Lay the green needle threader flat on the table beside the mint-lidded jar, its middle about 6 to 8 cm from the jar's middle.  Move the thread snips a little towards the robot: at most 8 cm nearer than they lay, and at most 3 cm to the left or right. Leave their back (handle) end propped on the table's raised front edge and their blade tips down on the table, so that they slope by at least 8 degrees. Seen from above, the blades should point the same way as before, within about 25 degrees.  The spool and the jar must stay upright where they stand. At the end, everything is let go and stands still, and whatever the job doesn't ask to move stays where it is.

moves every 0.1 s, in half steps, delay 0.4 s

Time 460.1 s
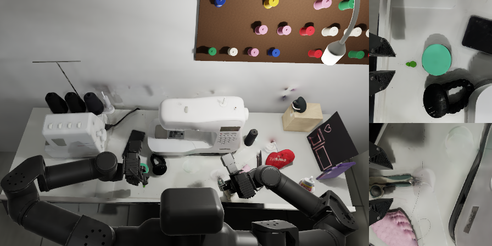C563 R558790323492597522591499541050e629722269 L460784321500600500600500506025e385695291

R502504504498498498500
R500504502
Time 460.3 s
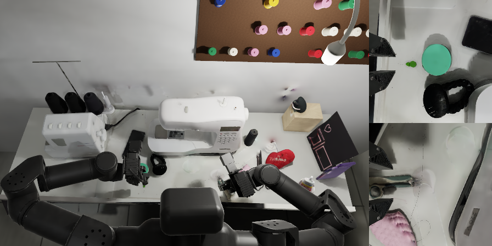C563 R558790323492597521591499541050e628723270 L460784321500600500600500506025e385695291

R500506502498498500500
R498506500
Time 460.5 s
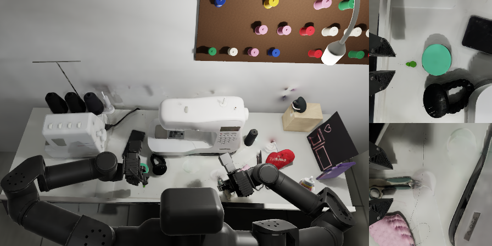C563 R557791323491598520590499543050e628722272 L460784321500600500600500506025e385695291

R498506502498498498500e499490514
R496504502e499488518
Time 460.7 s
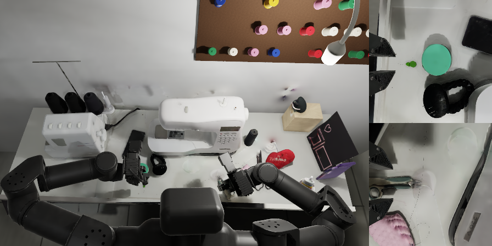C563 R557791323492598520590499543050e628721273 L460784321500600500600500506025e385695291

R500502504498498498500
R500504502
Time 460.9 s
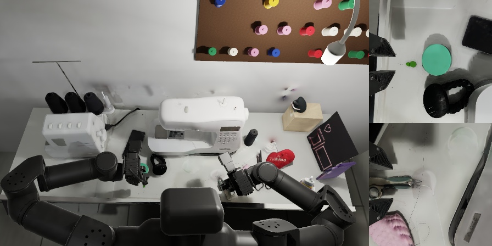C563 R557792323492598519590499544050e628721274 L460784321500600500600500506025e385695291

R498506502498498500500
R496506500
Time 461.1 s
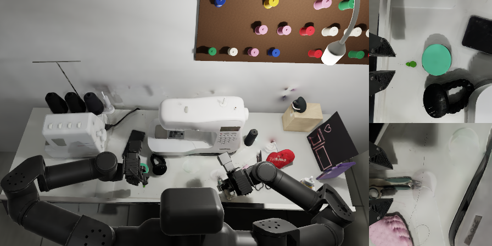C563 R556793323492598518590499544050e628721275 L460784321500600500600500506025e385695291

R498504502498498500500
Re501492510
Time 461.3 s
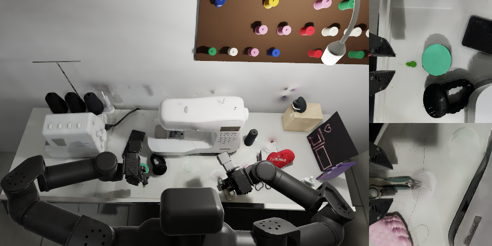C563 R556793323492598517589499545050e627720276 L460784321500600500600500506025e385695291

Re503490508
hold
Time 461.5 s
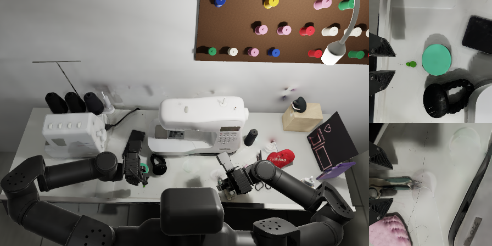C563 R556793323492598517589499545050e627721276 L460784321500600500600500506025e385695291

hold
hold
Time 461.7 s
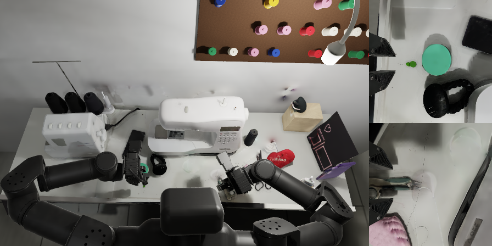C563 R556794323492598516589500546050e627721277 L460784321500600500600500506025e385695291

R500512500
R500524502
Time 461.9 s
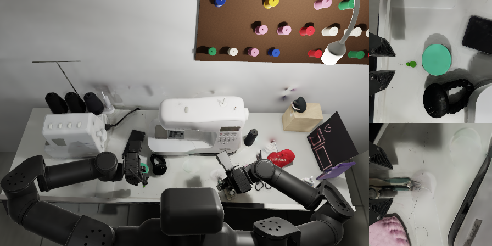C563 R556794324492598516589500546050e627720278 L460784321500600500600500506025e385695291

R498532498
R496530496
R498518496
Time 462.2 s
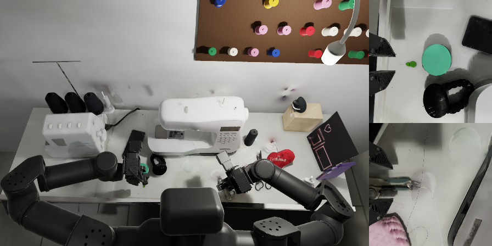C563 R556794324492598516589500546050e627720278 L460784321500600500600500506025e385695291

R498518498
R496520502
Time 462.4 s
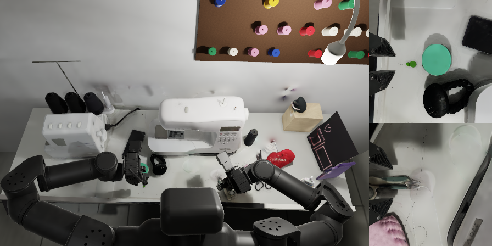C563 R556796324492598517589499546050e627721277 L460784321500600500600500506025e385695291

R496522500
R496522498
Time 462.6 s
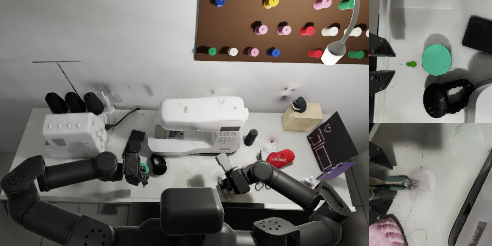C563 R556799324492598516589500546050e626722277 L460784321500600500600500506025e385695291

R498518498
R498516498
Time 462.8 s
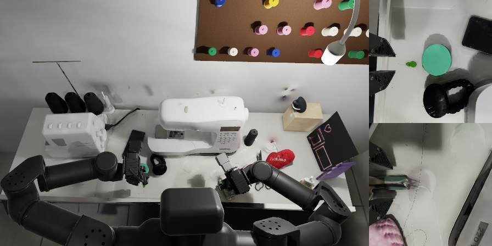C563 R556800325492598516589499546050e626722277 L460784321500600500600500506025e385695291

R498514500
R498510498498500500469
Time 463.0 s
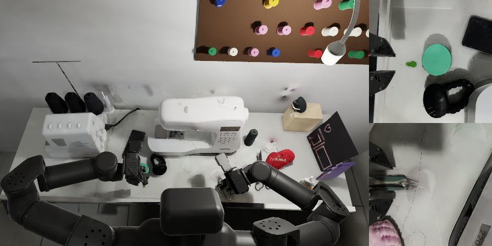C563 R556802325492598516589499546050e625723277 L460784321500600500600500506025e385695291

R498506496498500500469
R498504496498500500475
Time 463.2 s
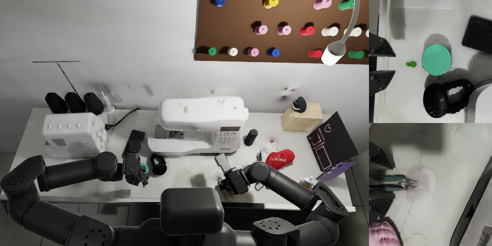C563 R556803325492598516589500546050e625724277 L460784321500600500600500506025e385695291

R498502498500500500489
R498502498500500500489
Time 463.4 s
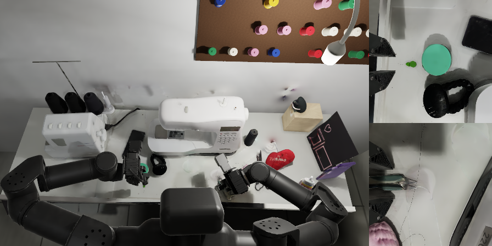C563 R556804325492598516589500546047e625724277 L460784321500600500600500506025e385695291

R498502498498500500489
R498492498
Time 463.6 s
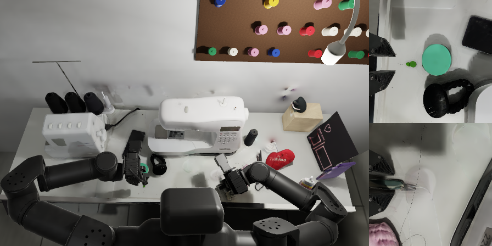C563 R556805325492598516589500546030e625725277 L460784321500600500600500506025e385695291

R500482498
R500472504
